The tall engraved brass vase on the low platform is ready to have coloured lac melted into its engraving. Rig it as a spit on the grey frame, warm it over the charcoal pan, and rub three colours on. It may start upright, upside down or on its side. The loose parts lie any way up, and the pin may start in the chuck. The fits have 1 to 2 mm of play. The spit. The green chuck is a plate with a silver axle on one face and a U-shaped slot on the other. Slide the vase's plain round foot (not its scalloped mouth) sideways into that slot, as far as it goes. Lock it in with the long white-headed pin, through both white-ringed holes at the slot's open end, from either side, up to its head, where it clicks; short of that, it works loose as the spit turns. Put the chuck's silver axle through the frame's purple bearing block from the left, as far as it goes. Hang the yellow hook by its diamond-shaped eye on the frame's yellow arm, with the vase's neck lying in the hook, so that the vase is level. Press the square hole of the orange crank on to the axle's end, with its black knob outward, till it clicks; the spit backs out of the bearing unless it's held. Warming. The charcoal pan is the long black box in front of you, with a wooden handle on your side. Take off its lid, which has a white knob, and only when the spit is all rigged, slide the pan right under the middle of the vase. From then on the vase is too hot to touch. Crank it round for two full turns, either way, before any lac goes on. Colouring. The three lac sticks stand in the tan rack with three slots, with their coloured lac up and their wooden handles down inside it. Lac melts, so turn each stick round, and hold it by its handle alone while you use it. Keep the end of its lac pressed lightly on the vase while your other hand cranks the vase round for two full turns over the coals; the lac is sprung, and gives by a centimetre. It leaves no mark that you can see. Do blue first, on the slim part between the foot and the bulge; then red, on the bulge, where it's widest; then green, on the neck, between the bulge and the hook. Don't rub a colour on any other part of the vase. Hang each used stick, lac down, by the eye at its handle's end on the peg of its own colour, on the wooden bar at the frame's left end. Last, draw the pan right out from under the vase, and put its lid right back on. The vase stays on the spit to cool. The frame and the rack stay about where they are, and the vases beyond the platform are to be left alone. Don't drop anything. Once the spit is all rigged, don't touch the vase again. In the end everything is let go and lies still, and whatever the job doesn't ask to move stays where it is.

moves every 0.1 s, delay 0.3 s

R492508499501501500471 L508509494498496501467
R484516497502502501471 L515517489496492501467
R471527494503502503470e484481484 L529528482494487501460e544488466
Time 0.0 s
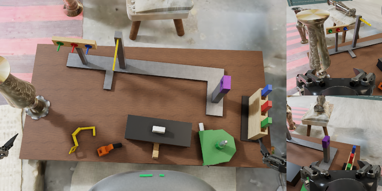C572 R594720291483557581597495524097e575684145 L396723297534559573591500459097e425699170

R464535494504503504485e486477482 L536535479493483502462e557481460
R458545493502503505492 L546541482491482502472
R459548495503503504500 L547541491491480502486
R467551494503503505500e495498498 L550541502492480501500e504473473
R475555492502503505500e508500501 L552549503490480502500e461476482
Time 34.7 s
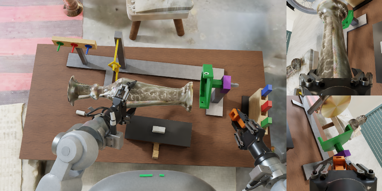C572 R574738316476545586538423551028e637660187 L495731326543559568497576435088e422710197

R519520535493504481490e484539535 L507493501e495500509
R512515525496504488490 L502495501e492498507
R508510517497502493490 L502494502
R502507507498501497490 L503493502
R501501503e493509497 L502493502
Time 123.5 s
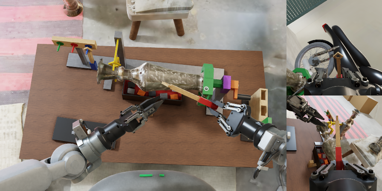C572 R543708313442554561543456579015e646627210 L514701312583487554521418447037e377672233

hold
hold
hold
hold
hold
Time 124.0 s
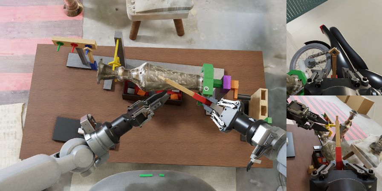C572 R540710316441552562547460579015e647637212 L517700315583483553518417447037e381678236

hold
L510497508
L520495515
L522492516
L518495514
L509498508500500501464
L502499502500500500464
L499500500500500500475
L500500500500500500490
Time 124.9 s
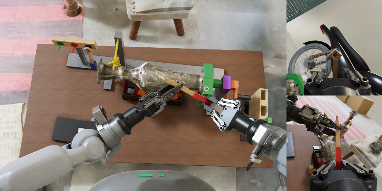C572 R540710316441552562547460579015e647637212 L526698322583484553518417447032e386683240

L500500500500500500490
L500500500500500500490
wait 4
R500500500500500500528
R500500500500500500528
R500500500500500500523
R500500500500500500507
hold
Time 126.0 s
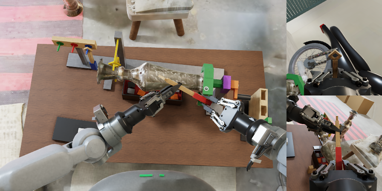C572 R540710316441552562547460579027e647637212 L526698322583484553518417447011e386683241

hold
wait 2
R507494493
R514488486
R522488481500499497500
R526491480499499496500
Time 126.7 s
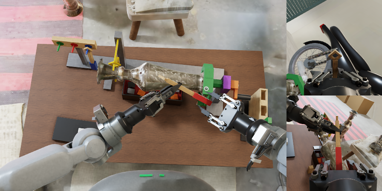C572 R541709316441551562547460578042e646635211 L526698322583484553518417447011e386683241

R529506490500500492500 L496500504502500506490
R531519500501499488500 L493501508504500511490
R535531509501499486500 L486499516508501519490
R540538515502499483500 L483501521511501526490
R539540518502499483500 L479498526513501529490
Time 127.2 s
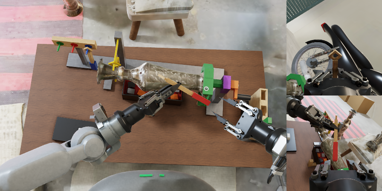C572 R551706310443554562544456579042e644613209 L525699323584488553523419446012e385681242

R539540519502498483500 L480498524513501529490
R539539519503498483500 L479498526513501530490e493482506
R539539519503499484500 L480499525513501530490e497488508
R534536516502499486500 L480495526513500528490
R530532515502500487500 L481497524512501528490
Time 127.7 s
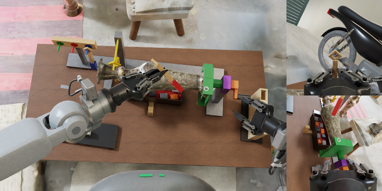C572 R571726317461568562524442578042e646623210 L515703335583521552556452432012e378667247

R520522511501500491500 L487498517509501520490
R512514506500500495500 L493498511506500512490
R507506504 L497501503502501506490
R502502502
hold
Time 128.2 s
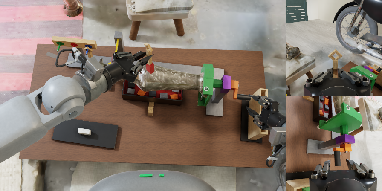C572 R586741324476573564508436576042e646637211 L505704347567546559567496426012e378662252

hold
Re499509493
Re497520483
R501494506e495527479
R502491509503501501500e493529478
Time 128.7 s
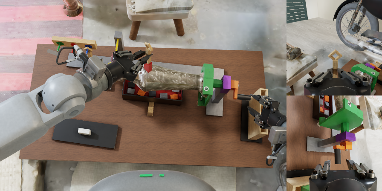C572 R587743324477574563507436577042e646640210 L505703347566547558567499426012e378662253

R500495505e491530479
R500497503e490530480
R500498502e488530482
R499498502e487531483
R499498502e485531484
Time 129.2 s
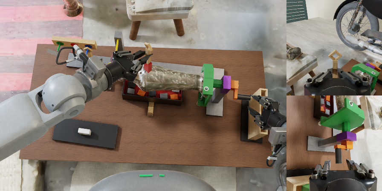C572 R587742324477573564507436576042e643653201 L505703347566547558567499426012e378662253

R499498502e484531485
R499498502e483530486
R499498502e481530487
R499498501e480530488
R499498502e479529490
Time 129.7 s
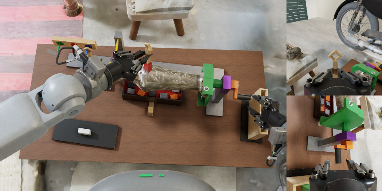C572 R587742324477573564507436576042e636668193 L505704347566547558567499426012e378662253

R499498502
R499498502
hold
hold
hold
